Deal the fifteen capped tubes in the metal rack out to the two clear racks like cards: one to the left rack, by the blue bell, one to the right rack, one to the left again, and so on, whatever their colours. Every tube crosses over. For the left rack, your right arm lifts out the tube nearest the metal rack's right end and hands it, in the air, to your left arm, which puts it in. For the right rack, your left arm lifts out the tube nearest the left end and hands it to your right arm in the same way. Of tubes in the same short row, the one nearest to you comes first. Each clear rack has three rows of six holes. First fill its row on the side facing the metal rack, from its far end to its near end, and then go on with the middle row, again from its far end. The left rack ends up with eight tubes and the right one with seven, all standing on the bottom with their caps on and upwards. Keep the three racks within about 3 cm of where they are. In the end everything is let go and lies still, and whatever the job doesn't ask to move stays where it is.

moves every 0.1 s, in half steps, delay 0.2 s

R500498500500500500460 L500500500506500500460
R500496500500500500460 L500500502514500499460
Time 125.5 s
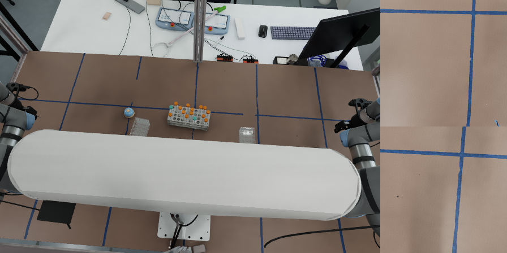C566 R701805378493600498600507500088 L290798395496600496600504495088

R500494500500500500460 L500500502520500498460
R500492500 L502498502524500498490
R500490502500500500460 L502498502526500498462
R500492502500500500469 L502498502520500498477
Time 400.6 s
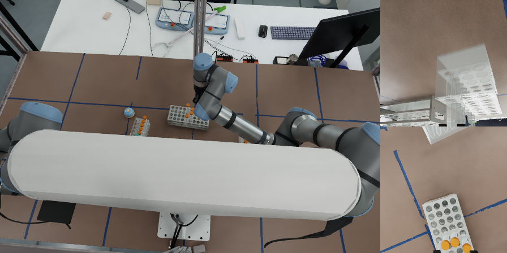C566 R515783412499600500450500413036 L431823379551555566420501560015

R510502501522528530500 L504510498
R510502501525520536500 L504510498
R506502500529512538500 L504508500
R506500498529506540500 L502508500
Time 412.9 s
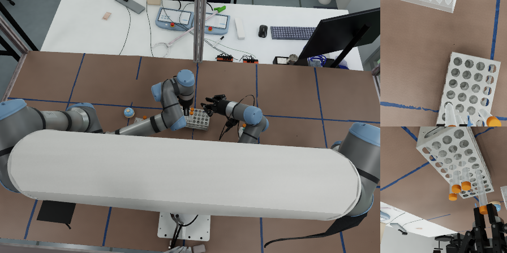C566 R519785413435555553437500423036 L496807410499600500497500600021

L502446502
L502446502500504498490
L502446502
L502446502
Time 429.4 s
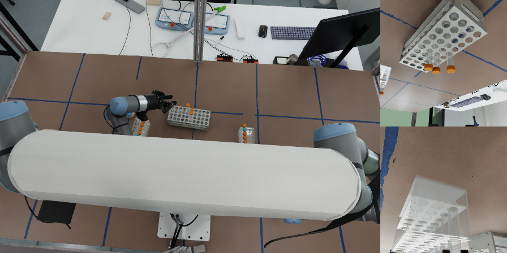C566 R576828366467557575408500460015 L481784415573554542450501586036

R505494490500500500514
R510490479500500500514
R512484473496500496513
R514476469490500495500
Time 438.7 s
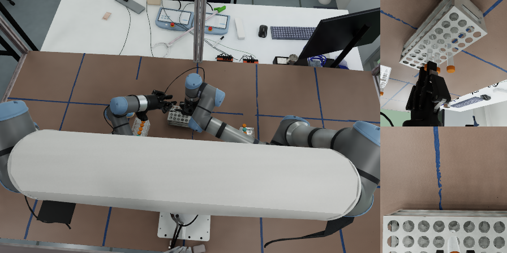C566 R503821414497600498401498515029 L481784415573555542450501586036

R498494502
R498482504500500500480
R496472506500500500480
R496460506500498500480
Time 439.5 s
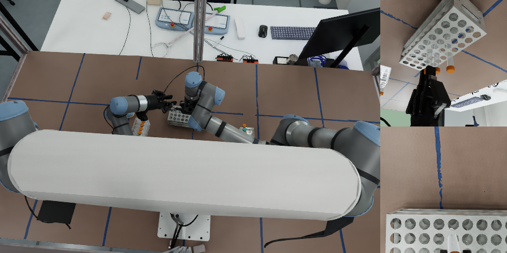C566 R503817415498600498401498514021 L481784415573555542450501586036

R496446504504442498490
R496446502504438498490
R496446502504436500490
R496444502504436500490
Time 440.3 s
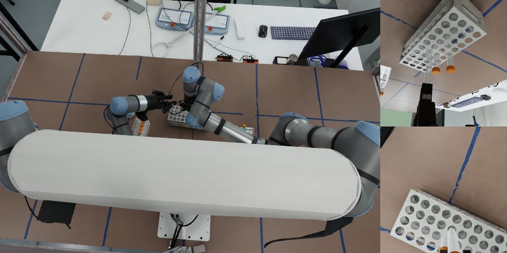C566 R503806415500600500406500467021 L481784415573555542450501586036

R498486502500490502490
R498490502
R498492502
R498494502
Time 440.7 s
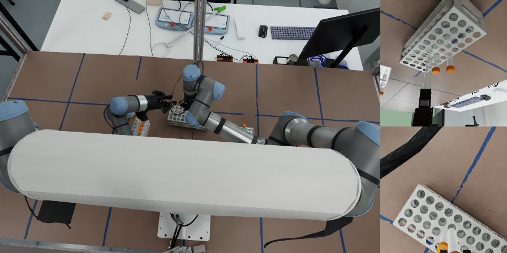C566 R503804415500600500409500459021 L481784415573555542450501586036

R498496502
R498496502
hold
hold
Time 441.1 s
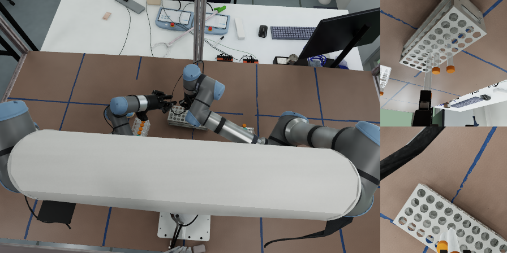C566 R502804415500600500409500458021 L481784415573555542450501586036

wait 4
R498500500500494498490
R496496500500488498490
R492490503500478498490
R488484503500468500490
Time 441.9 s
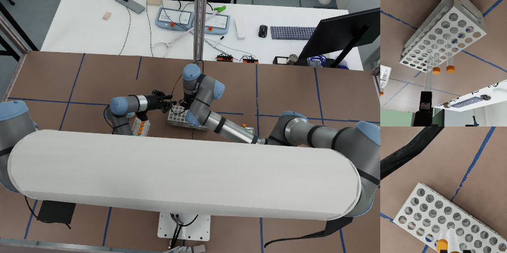C566 R502803415500600500409500458021 L481784415573555542450501586036

R484478503500458500490
R480472506500450500490
R478468506500442500490
R477462508500436500490
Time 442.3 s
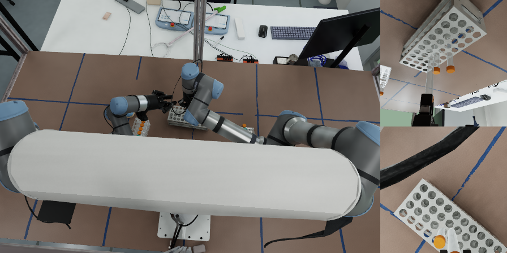C566 R500801415500600500416500446021 L481784415573555542450501586036

R475460508500428500490
R473456508500424498490
R471452508500420498490
R468450506500416498490
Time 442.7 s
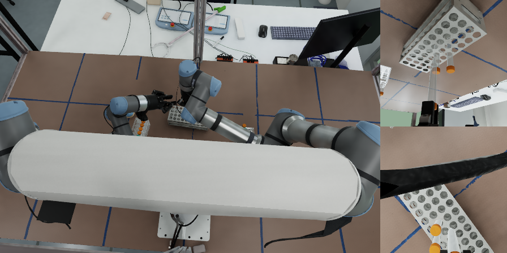C566 R497796416500600500434500425021 L481784415573555542450501586036

R468448506500414500490
R466446507500412500490
R466446507500412500490
R466446505500414500490
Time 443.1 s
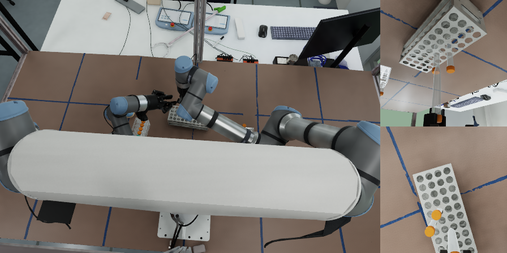C566 R494790417500600500464500407021 L481784415573555542450501586036

R468448504500416500490
R470448504500418500490
R470450502500422500490
R472452502500426500490
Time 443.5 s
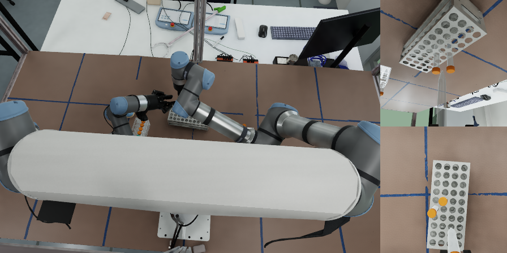C566 R490784418500600500500500400021 L481784415573555542450501586036

R474456502498430500490
R478460502498438500490
R480466500498444500490
R484470499500454500490
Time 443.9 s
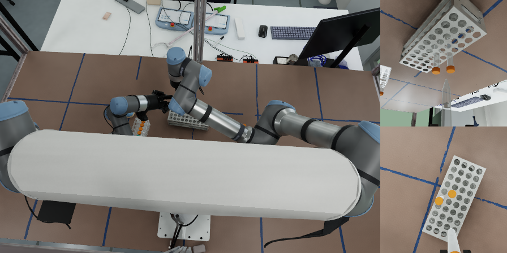C566 R486778418500600500530500405021 L481784415573555542450501586036

R486476499500462500490
R490482501500474500490
R494490500500482500490
R498494500500490500490
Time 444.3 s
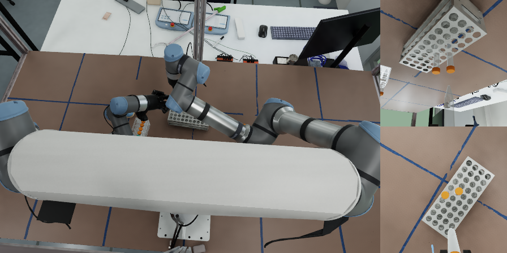C566 R484774418500600500547500412021 L481784415573555542450501586036

hold
hold
hold
L506490504
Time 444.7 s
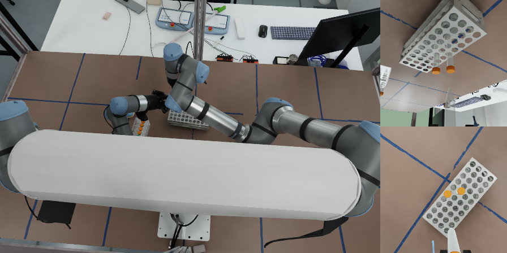C566 R484774418500600500551500414021 L481784415573555542450501586036

L513482507
L519472513
L525464514
L523466514
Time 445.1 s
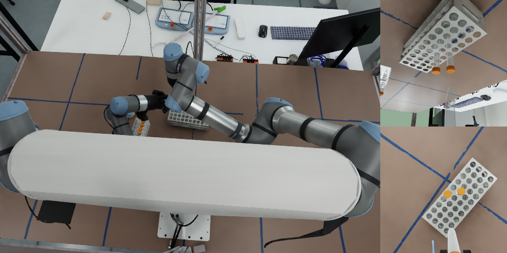C566 R484774418500600500551500414021 L482783416573555542450501586036

L519474511
L513482507
L506488504
L504492502
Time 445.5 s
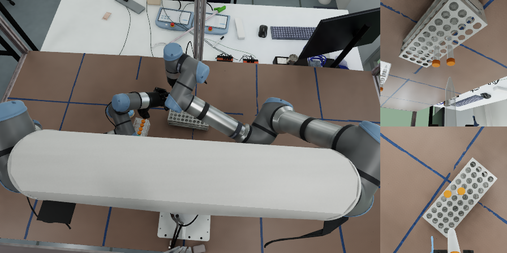C566 R484774418500600500551500414021 L484780417573555542450501586036

L502494500
L500498500
hold
hold
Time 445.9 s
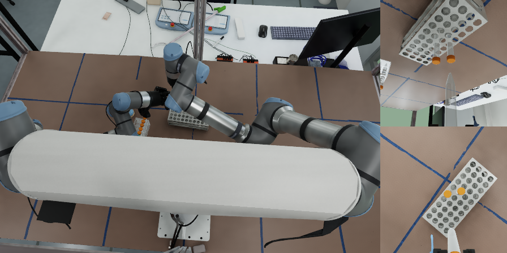C566 R484774418500600500551500414021 L485779417573555542450501586036

hold
L498502500500500498464
L498502500500500498464
L498502500500500498464
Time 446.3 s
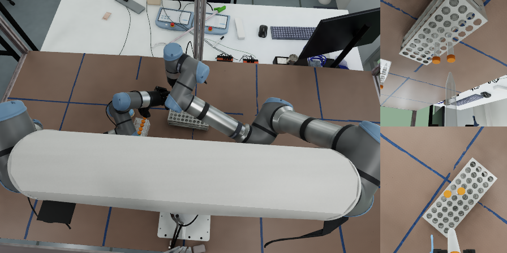C566 R484774418500600500551500414021 L485779417573554542450501586036

L498504500
L498504500500500500478
L500504500500500500485
L500504500500500502485
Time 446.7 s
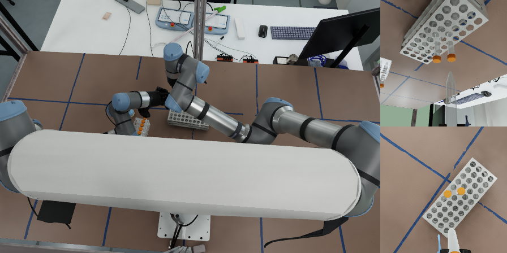C566 R484774418500600500551500414021 L485779417573554542450501587015

L500502500500500502485
hold
R500500500500500500516
R500500500500500500516
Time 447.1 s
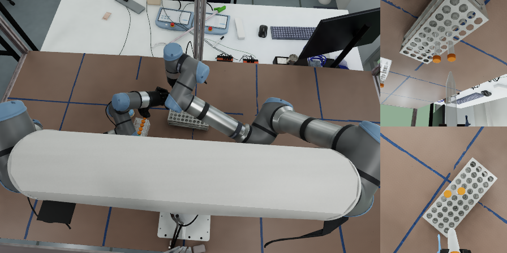C566 R484774418500600500551500414021 L485779417573554542450501587015

R502488502500500500516
R504478504500500500516
R504478504500500500514
R504480504
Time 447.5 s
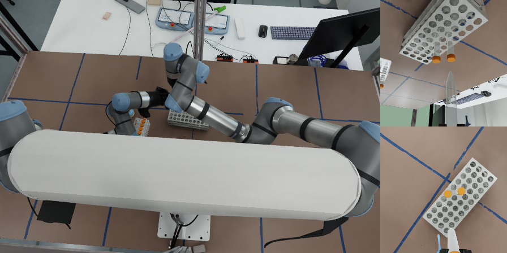C566 R484773418500600500551500414036 L484779418573554542450501586015

R502486502
R500492500
R500494500
R500496500
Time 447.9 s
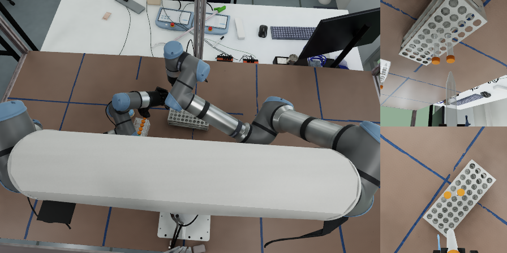C566 R485771418500600500551500414036 L484779418573554542450501586015

hold
hold
hold
hold
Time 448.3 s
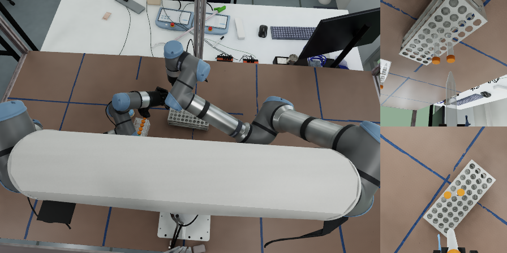C566 R485771418500600500551500414036 L485779417573554542450501587015

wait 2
L476514500500496500490
L417544492500492500490
L336578482500484500490
L255602467500476500490
L285586470500480500490
L254578459500476500490
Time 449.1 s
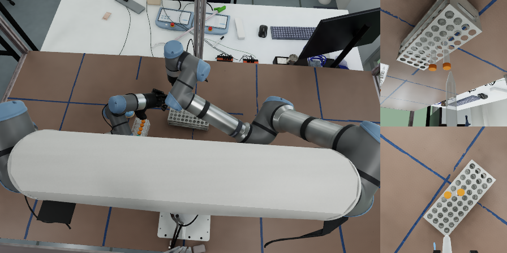C566 R485771418500600500551500414036 L473785416571554545446501584015

L258560452500478500490
L286544456500480500490
L343528466500486500490
L400514478500490500490
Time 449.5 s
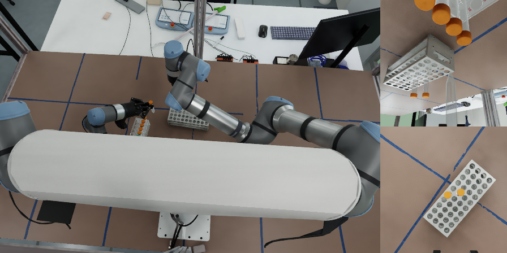C566 R485771418500600500551500414036 L444794411567554551439501579015

L447506488
L473502494
L486502497
L492500499
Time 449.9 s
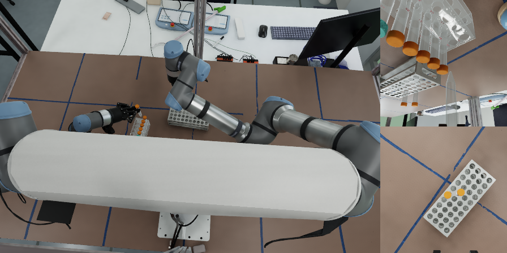C566 R485771418500600500551500414036 L432796408565554554436501577015

L496500500
hold
hold
hold
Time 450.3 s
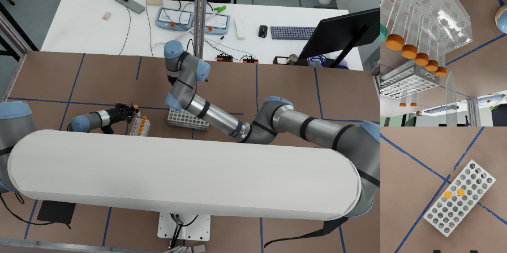C566 R485771418500600500551500414036 L431796408564554554435501576015

hold
R508506497500510500500 L498510504498500498490
R518510495500520500500 L495522508496500496490
R520512494500522500500 L493524509
R526516494500528500500 L492530507
R532518494500532500500 L496536504
R535520491500538500500 L498540502
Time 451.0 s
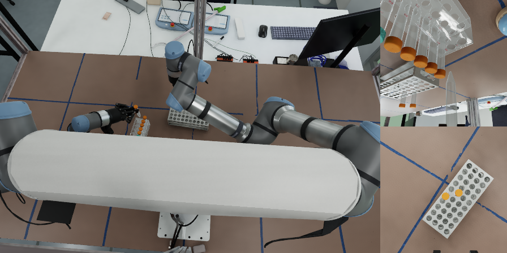C566 R486772418500600500545500410036 L431798409565554553435503576015

R539520491500542500500 L500544500
R541520491500544500500 L502548500
R541522491500544500500 L502548500
R542522493500544500500 L502548500
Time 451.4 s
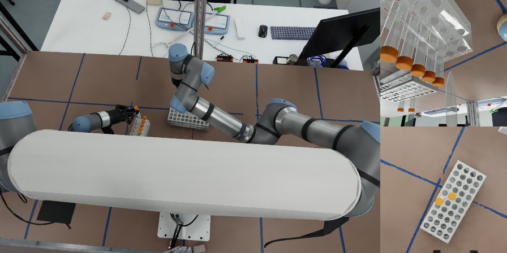C566 R490774417500600500530500405036 L430803409565554553435503576015

R541522491500546500500 L502548498
R543522491500546500500 L502548498
R543522491500546500500 L502550498
R541520491500546500500 L500548498
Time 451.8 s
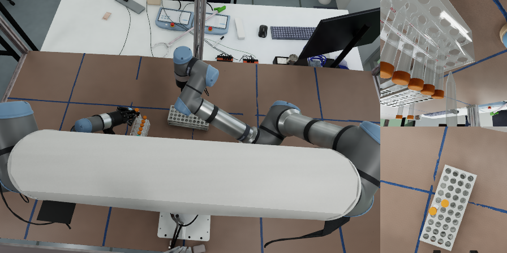C566 R495777416500600500512500401036 L431808409565554553435503576015

R542520493500546500500 L500546498
R538518493501542508500 L500544500
R536518493501540514500 L502540500
R532516494504536520500 L502536500
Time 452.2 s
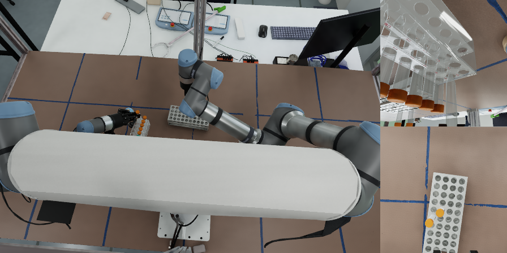C566 R500780414500600500492500400036 L431814409565554553435503576015

R528514494506534526500 L502534500
R524512496506534528500 L502530498
R522510496508534529500 L500528498
R520508496508532529500 L500526498
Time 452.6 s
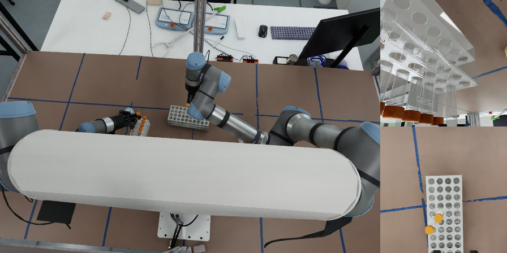C566 R503782414491600502477500403036 L431818409565554553435503576015

R518508497510532529500 L500524498
R518506497510532529500 L500522500
R516506497512532529500 L502520500
R514504497512532529500 L502518500
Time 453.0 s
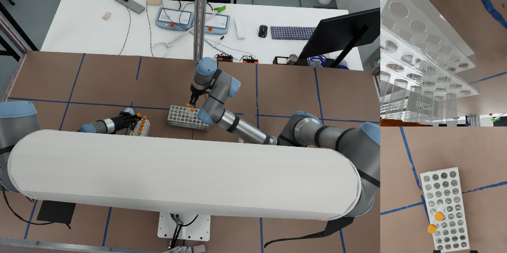C566 R505783413480598508464500407036 L431821409565554553435503576015

R512504497514532529500 L502516500
R510504495514532529500 L500514500
R508504497516532527500 L500514500
R508502497516532527500 L500512500
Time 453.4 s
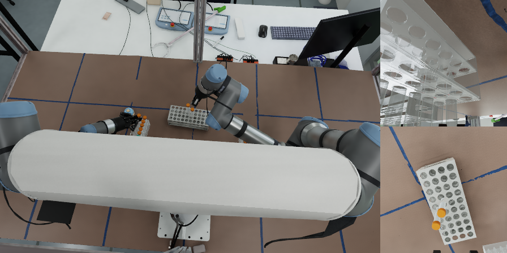C566 R507784414470594517452500412036 L431823409565554553435503576015

R506502498518532527500 L500512500
R506502498520526529500 L500510500
R506500498522518530500 L502510498
R506500498525512532500 L502510498
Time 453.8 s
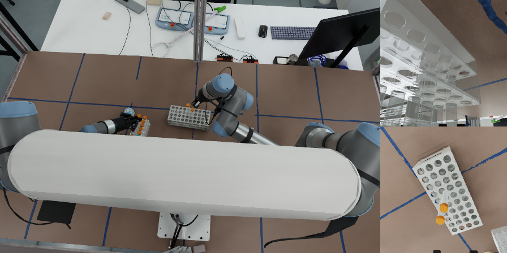C566 R508784414463588528440501420036 L431824409565554553435503576015

R506500498525506534500 L502510498
R504500496527504536500 L502510500500500502490
R504500496527502536500 L502510500500500504490
R504500496527500536500 L502510500
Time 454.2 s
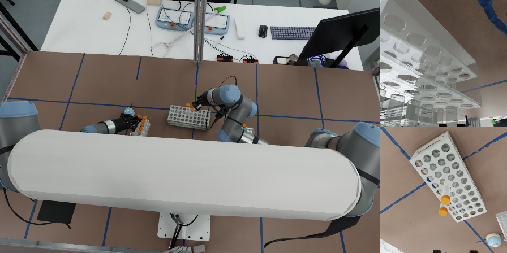C566 R508784414453579539437500423036 L431825409565554553435503576015

R506500496529500536500 L502510500500500506490
R508502497529500534500 L504510500500500506490
R508502497529500534500 L504508500501502508490
R506502498520500527500 L504506500
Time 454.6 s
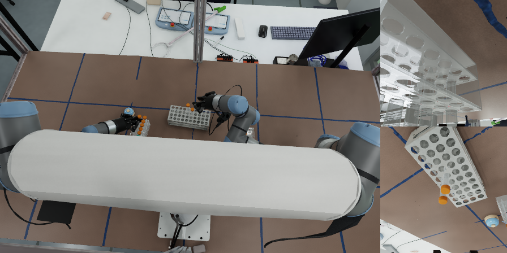C566 R508784414442566548437500423036 L431826409564555553435502576015

R504502498513500517500 L504504498
R504502498507500510500 L504502498
R502502498504500506500
hold
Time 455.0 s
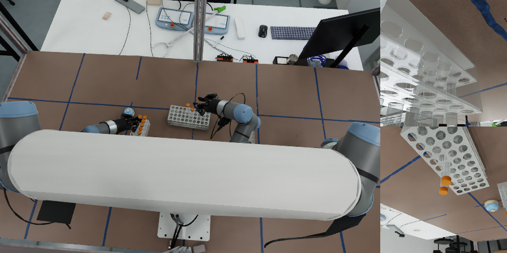C566 R509784414436555553437500423036 L431827409563557553435500576015

hold
hold
hold
hold
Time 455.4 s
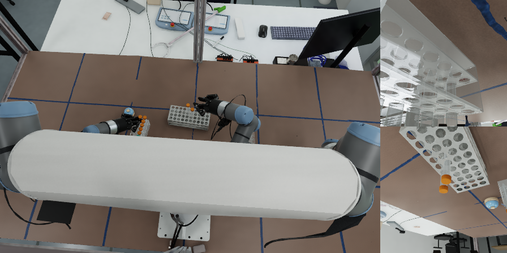C566 R509784413435554553437500423036 L432827409563557553436500577015

L500500500500498498514
L498500500500498498507
L490496495500498498507
L481492487500500500507
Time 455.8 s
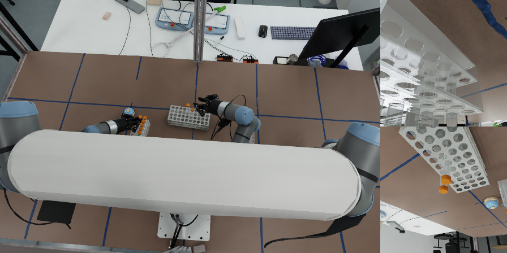C566 R509784413435554553437500423036 L432827408563557553436500577015

L477484484496500506500
L474478480493500511500
L477472482482500523500
L479468486472500532500
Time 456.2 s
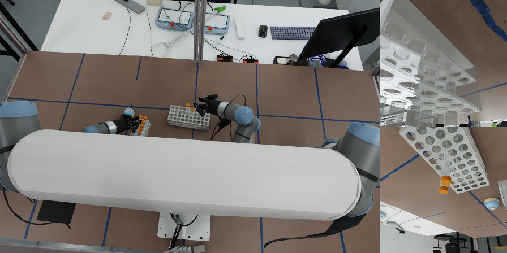C566 R509785413435554553437500423036 L430826407563558553435500576022

L483464489465500541500
L485460493461500545500
L488458495461506547500
L488456497463514547500
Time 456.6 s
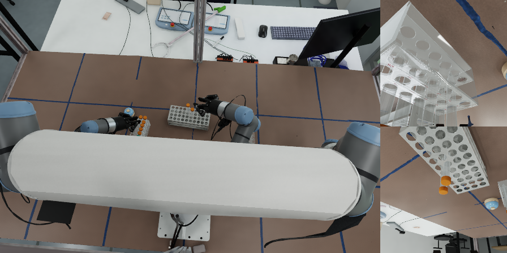C566 R509785413435554553437500423036 L428822405554571545436500577022

L492454499465522547500
L494454498467530545500
L496456500469536544500
L498456500471540544500
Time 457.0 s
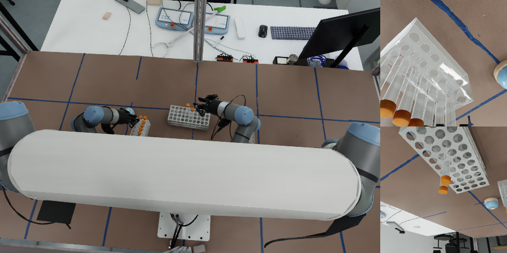C566 R509785413435554553437500423036 L427817405540587530441499581022

L502458502475542544500
L504458502477544544500
L508458501479544544500
L508458501479544546500
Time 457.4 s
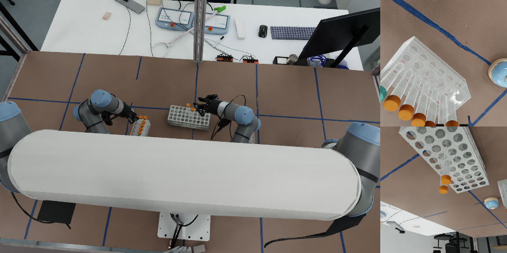C566 R509784413435554553437500423036 L428813405526595514455499589022

L506466500484534533500
L504476500490524523500
L502484500493514513500
L500490500496506506500
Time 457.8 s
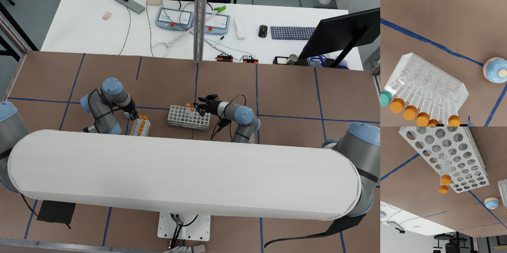C566 R509784413435554553437500423036 L429809405511599504471500596022

L500494500
L498496500
hold
hold
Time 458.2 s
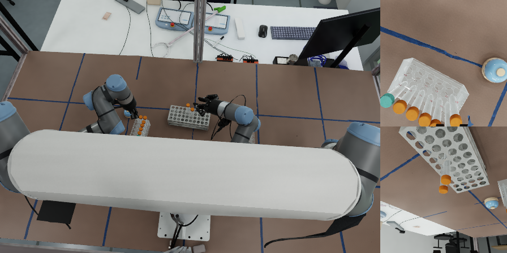C566 R509784413435554553437500423036 L429808405509600502474501596022

hold
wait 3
L510506505500502500500
L536516521500506502500
L578532544500512502500
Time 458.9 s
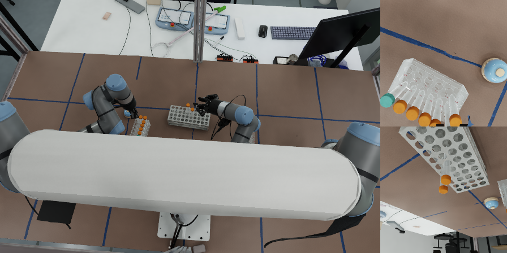C566 R509784413435554553437500423036 L429807405509600502473501596022

L627548567498520504500
L677556585498528504500
L722554593496534506500
L682540572498528504500
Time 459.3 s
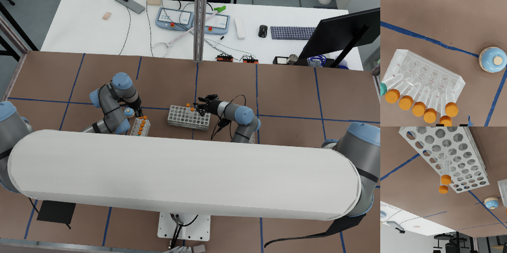C566 R509784413435554553437500423036 L439811411508600501479500598022

L706530569496530504500
L719518562496532504500
L739506556496534504500
L740494546496532504500
